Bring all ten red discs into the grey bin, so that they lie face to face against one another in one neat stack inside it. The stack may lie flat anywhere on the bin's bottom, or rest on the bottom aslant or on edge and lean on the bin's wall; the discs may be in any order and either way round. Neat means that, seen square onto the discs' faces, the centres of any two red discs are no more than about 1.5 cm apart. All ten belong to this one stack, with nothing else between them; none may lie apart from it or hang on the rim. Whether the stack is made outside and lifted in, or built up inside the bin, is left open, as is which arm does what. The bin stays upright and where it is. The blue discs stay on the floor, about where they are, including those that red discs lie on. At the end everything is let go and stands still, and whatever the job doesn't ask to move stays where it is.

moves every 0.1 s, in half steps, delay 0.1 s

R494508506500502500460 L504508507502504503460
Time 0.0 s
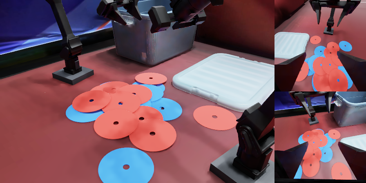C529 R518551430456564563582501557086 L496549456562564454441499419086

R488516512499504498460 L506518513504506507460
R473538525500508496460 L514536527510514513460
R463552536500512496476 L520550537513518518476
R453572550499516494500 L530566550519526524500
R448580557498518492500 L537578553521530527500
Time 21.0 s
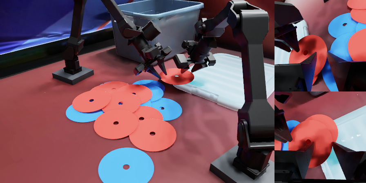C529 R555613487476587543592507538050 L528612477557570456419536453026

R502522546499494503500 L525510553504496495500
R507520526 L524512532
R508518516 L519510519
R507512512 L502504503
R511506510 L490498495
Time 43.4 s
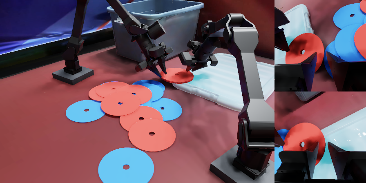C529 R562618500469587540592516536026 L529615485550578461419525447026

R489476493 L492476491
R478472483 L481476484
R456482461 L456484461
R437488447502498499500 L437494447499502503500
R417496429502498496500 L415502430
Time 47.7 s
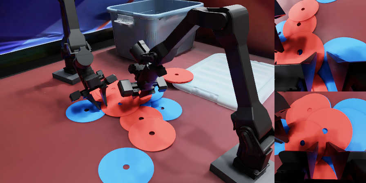C529 R498624448472586542590509542026 L467624433543580459415521452026

hold
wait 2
R500502500 L501502502
R499504498 L504502502499500503500
R496504498 L504502502
R495504499 L505502504
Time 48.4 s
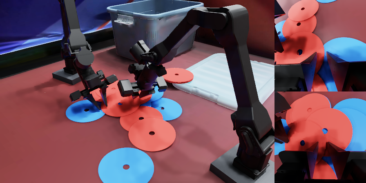C529 R498624448472586542590509542026 L467624433542581459415520452026

R493502497 L507502503
R493502497 L509502506
R489502493 L511498507
R486502492 L513498511
R485500490 L513496511
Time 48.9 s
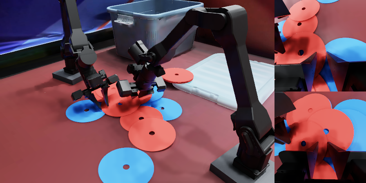C529 R497624448473586543591508542026 L468624433541581458414518452025

R485496490 L512492509
R489484493 L511480507
R490474492 L509470506
R491470494 L508468502
R490472495 L508470502
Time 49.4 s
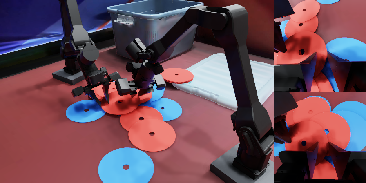C529 R497621447475587544592506540026 L468621435539582458413517453027

R490482495 L508482502
R490492495 L508492502
R490496495 L510494501
R490498495 L508496502
R489498493 L507496500
R490496495 L508496502
R490496495 L508496502
R490498495 L508494502
R499488503 L518486510
R512480512 L529476520
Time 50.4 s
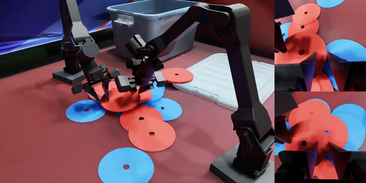C529 R498618448475587543592506540027 L469618435539582458413517453027

R534466533 L553464541501496495500
R552462548500498504500 L571458555501498495500
R573468566500496507500 L591464573501498495500
R581478572499496505500 L602472583503498493500
R591488581499496505500 L609482591502498492500
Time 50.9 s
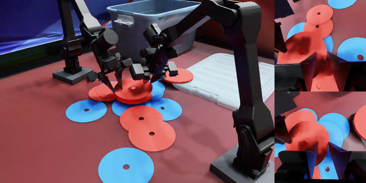C529 R512611460474586543592508539027 L483611447540582458414518453027

R596496582 L613486593502498492500
R598500585499496505500 L615490594503498493500
R596500585499496505500 L618488595503498493500
R595500583499498505500 L613488593503500493500
R591502581 L610488592503500493500
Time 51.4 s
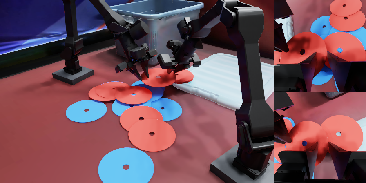C529 R539611482471586543591511540027 L510610469543581459415521452027

R576504571498496504500 L599492583503498493500
R569506564498496504500 L588494573503498493500
R545514543 L566504551503500493500
R528518530 L549510538503500493500
R504520514 L526514519
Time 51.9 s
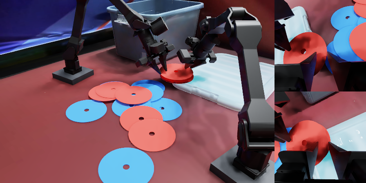C529 R559614497469586541591514539027 L530612485545580460415523452027

R493520504 L512512509
R495514503 L499506498
R503508505 L489502493
R509502506 L485498490
R512500509 L485498490
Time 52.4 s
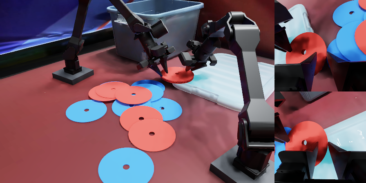C529 R560617499467585540590516541027 L530614486547579461416526452026

R509500506 L491498494
R504498502 L496498498
R498498501 L500498500
hold
hold
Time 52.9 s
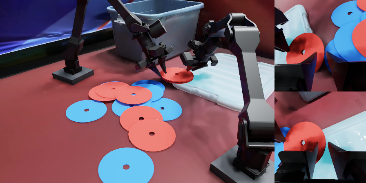C529 R562618500466585540590516541027 L529614485547579461416527452026

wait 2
R500492500 L502492499
R500484500 L502484499
R488476491 L488478491498500501500
R472472482 L475476482
R444482461 L448484461498500504500
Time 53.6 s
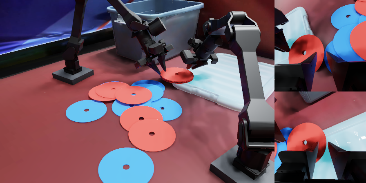C529 R560614499466585540590516541027 L528611484547579461416526452026

R423492446 L427492446497500507500
R405498431 L406500430495500508500
R396500425 L399502426495500508500
R392506423 L394508422495500508500
R389510420 L394512422495500508500
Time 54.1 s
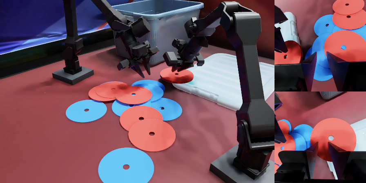C529 R539612484467585540590515542027 L507609469543581459415520452026

R397518422 L398522424495500508500
R399524426 L402528426495498508500
R417528440 L417530440497500507500
R433528452 L433528452498500504500
R466516474 L466518474
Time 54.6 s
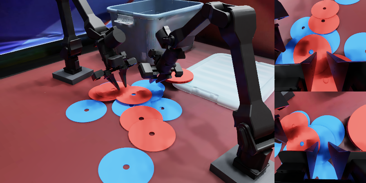C529 R515617467467586540590515542027 L483615452538582457414514451026

R485508486 L483508487
hold
hold
hold
hold
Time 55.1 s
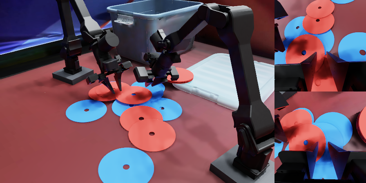C529 R512619464467586540590515542027 L480616449538582457414514451026

R501502502 L501504502
R498504501 L501508502
R498506501 L500510500
R500506500 L500510500
R500508500502500499500 L500510500
R500506500 L500510500502500499500
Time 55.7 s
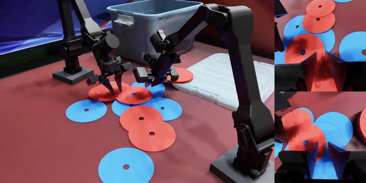C529 R511620464467585540590514542027 L480618450538582457414514450026

R500508500 L500508500
R500508500 L500508500
R501510502 L498510501
R500512500 L500508500
R499508498 L499506498
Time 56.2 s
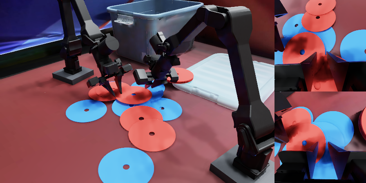C529 R511621464468585541590514542027 L480620450539582457415515450026

R500504500 L499506498
R500506500 L500506500
R500508500 L500508500
R502508499 L500508500
R500508500 L500508500
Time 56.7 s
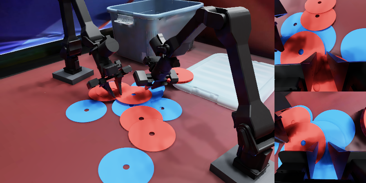C529 R511623464468585541590514542027 L480621450539582457414515450026

R500510500 L498508501
R500508500 L498508501
R500508500 L500508500
R500500500 L500500500
R500500500 L500500500
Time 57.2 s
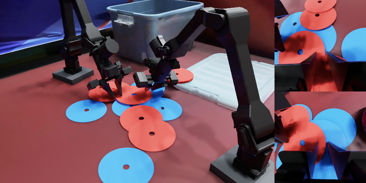C529 R511624464468585541590514542027 L480622450539581457415515450026

L500500500
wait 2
R498502501 L501502502
R497506499
R497504499 L504500502
R495504496 L505502504
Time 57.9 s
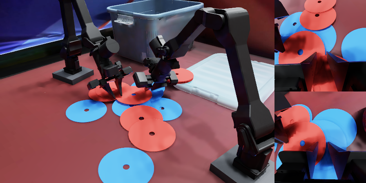C529 R511624464468585542590513542027 L480622450539581457414514451026

R495502496 L507500503
R492504495 L507502503
R489504493 L510502508
R488502491 L511500510
R488500491 L515496510
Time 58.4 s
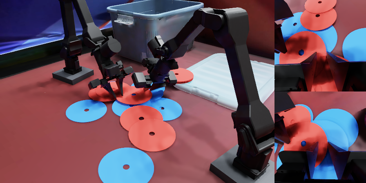C529 R510624464469585542590513541026 L481622450538581456414513451025

R485498490 L515492510
R488484491 L511482507
R489472493 L509472506
R489468493 L509468504
R490470495 L511470503
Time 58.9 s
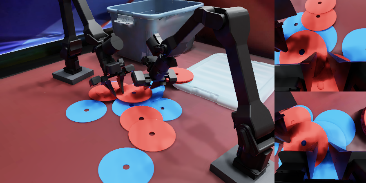C529 R510622464471586542591511539027 L481619451535583456413512452027

R490482495 L511482503
R488492496 L508490502
R488498496 L507496503
R488496496 L508496502
R488496496 L508494502
R488498496 L509496504
R488498496 L509496504
R488498496 L508496502
R487498494 L508496502
R487498494 L508496502
R489498493 L508496502
R488496496 L508496502
R502488503 L522486513500498496500
R514480512 L535476523501498495500
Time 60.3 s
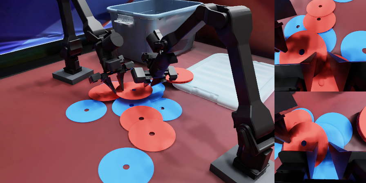C529 R511619464471586542591511539027 L482617451535582456413512452027

R541466533 L563464542502498492500
R562460549 L582456558504498491500
R582466562 L602460572504498491500
R588478568 L609472579506498491500
R595492571 L614482583505498490500
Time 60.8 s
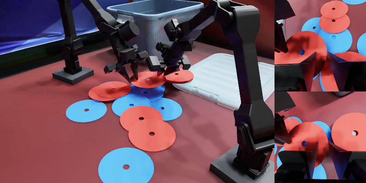C529 R527611476471586543591512539027 L499610463539582457414516452027

R596496573 L616486584505498490500
R591502569 L613490581505498490500
R588502568500496504500 L607492580505498490500
R568510555 L589500565504500491500
R551518542 L572508553503500493500
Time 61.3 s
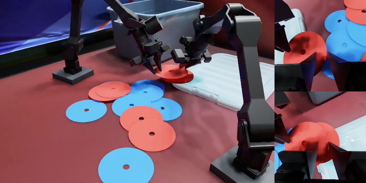C529 R554611494469585543591513539027 L524609482544580460415522452027

R522522522 L544514530
R502522508 L524514516
R495516503 L504512502
R499514503 L495508499
R506506506 L489500493
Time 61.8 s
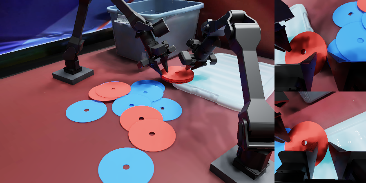C529 R560616499468585542591514540027 L531614487545580460415524453027

R512502509 L485498490
R510500508 L489498493
R507502503 L492500495
hold
hold
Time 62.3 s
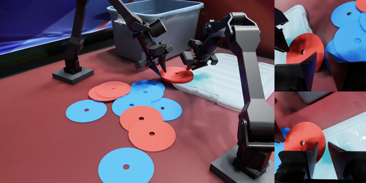C529 R562617500466585541590516541026 L529613486546580461416526452026

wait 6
R501492502 L502494499
R501484502 L499488498
R486478497 L489478493500498500500
R473474493501498502500 L477474488
R440478485504494502500 L446484477499492503500
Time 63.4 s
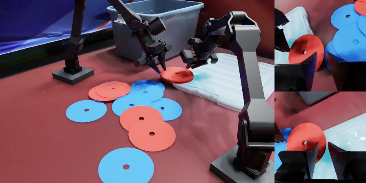C529 R560614500466585541589516542026 L527610485547580462416526452026

R418490480504492502500 L423494469499488505500
R389498471505488504500 L398502459498486508500
R376498470505486504500 L389502455498484508500
R368498468505486504500 L378506450498484508500
R364498465505486504500 L376504449498484508500
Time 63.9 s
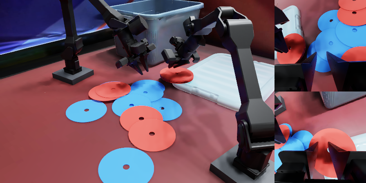C529 R535611494460582541585516551026 L505608476547582466421522443026

R364504465506486506500 L377510451498484508500
R365510467506486506500 L378516453496482509500
R370522467506488506500 L383526454498484508500
R375532468505488504500 L386534455498484508500
R398534475505490504500 L407536463497486507500
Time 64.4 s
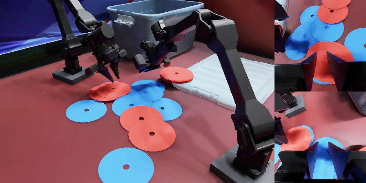C529 R502614486451578540577517561026 L475612464545585473428517433026

R416530481504492502500 L424534471497490507500
R451520488 L455524483499494503500
R473512493501498502500 L475514489
R493506500 L493506497
hold
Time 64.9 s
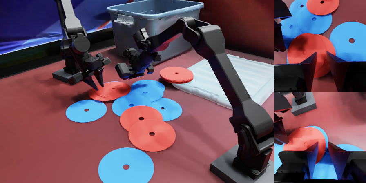C529 R486620482448576539573517566026 L461617459545586475432515428026

hold
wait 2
R500502500 L500502500
R500504500 L500506500
R500506500 L498510501
R500508500 L497510499
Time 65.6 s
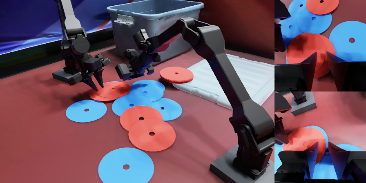C529 R486620482448576539573517566026 L461618459545586475432515428026

R499508498 L497508499
R500506500502500499500 L498508501
R500506500 L498510501
R500508500 L498512501
R500506500 L498510501
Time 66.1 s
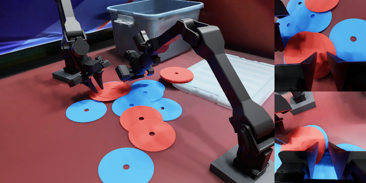C529 R487622482448576539574516566026 L461620459545586475432515428026

R500508500 L498508501
R500508500 L500508500
R500508500 L500508500
R503508501 L498508501
R503506501 L498508501
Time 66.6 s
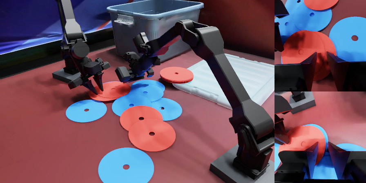C529 R486624482448576539574516566026 L461622459545586475432515428026

R500506500 L498508501
R500508500 L498508501
R500508500 L500508500
R503506501 L501506502
R500500500 L500500500
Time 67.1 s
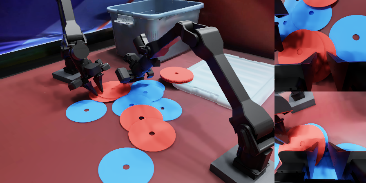C529 R486625482448576539574516566026 L460624459545586475432515428026

R500500500
L498500501
L498498501
hold
hold
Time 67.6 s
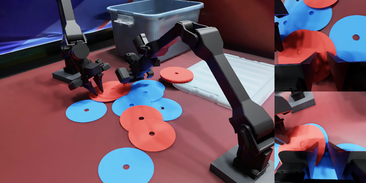C529 R486625482448576539574516566026 L461623459545586475432515428026

hold
R500504500
R498504501 L501500502
R495506496 L502500503
R497502495 L503500505
R496502493 L505500504
R493500492 L505502509
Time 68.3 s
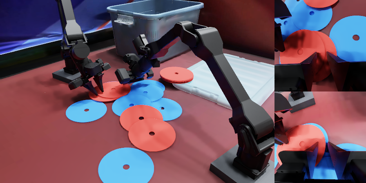C529 R486625482448576540574516566026 L461623459545586475432514428026

R492502491 L506500510
R489500490 L510498513
R488498488 L509496511
R489496490 L509494511
R489484490 L507482508
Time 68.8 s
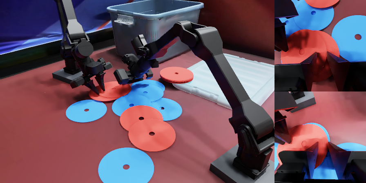C529 R486625481450576541575515565026 L462623461544586474432513428026

R490470492 L505470504
R488466491 L504468502
R489470490 L504474502
R490482492 L503486501
R488492491 L504494500
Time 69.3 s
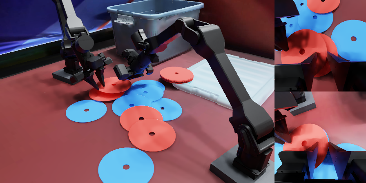C529 R486620481451577541576514564026 L462617461543586474431513429026

R489496493 L504498502
R489496493 L505498501
R489498493 L505498501
R490500492 L505498501
R490500492 L505496501
R490498492 L504498502
R488498491 L504498502
R501488495500498500500 L519486507502500496500
R517478497501502502500 L531476512
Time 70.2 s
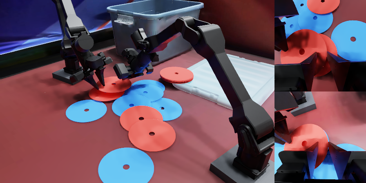C529 R486619482451577541576514564026 L462617461543586474431513429026

R551466507502506503500 L558462523504506495500
R573460512503510505500 L582456535504508495500
R601466520503516505500 L606458543505512492500
R611474521503518505500 L618466548505514492500
R622488524502518503500 L627480552506518491500
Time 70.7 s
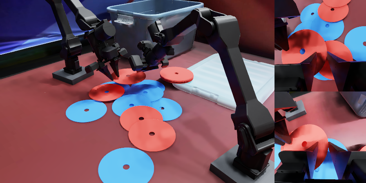C529 R505611486455574549582514555026 L480609468543586473426516434026

R626498527502518503500 L633486553506518491500
R626502527501518502500 L635490554506518491500
R626502527499518503500 L635490554506520491500
R617500527498516501500 L629490551506520491500
R611502524498514501500 L623490549506520491500
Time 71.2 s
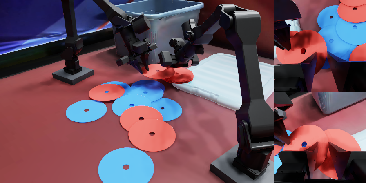C529 R540610494464573558591515539026 L511608480541585468417521448026

R589508519497510499500 L602498541505516492500
R570516516496508500500 L586504534503514493500
R536520509 L552512520502508496500
R512522504 L531514512
R498518501 L508514502
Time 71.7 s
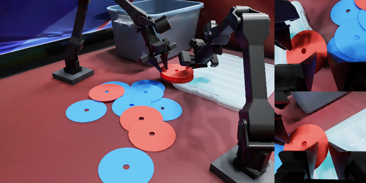C529 R560614498470575559594515529026 L530611488539585465412524459026

R501514502 L500510500
R508506505 L491502496
R516502507 L485498490
R515500505 L488498491
R509500504 L490498495
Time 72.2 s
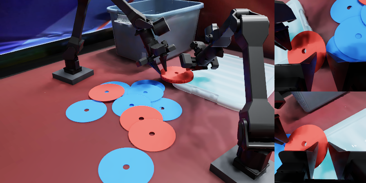C529 R561616499467574558593517532026 L529613487541585466413526459026

R504500502 L496498498
hold
hold
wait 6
R502492499 L501492502
R502484499 L499486503
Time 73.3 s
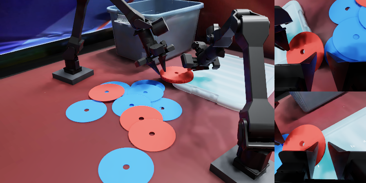C529 R562616499467574558593517532026 L528612487541584466413526459026

R486474497 L488478496
R474472492 L475476489
R443480483502496499500 L445486479502498503500
R421490473503496501500 L424496471503498505500
R395496465502494499500 L399504461502500508500
